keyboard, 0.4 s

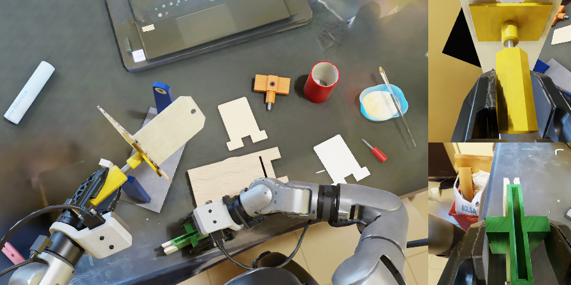R -45 925 106, -79 51 -35, -40 2 92, 44. L -150 685 158, 40 29 87, 48 74 -47, 26. Camera 979, 0 95 30, 100 0 0

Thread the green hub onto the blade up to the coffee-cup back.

R> d1 r41 x44 L> x26
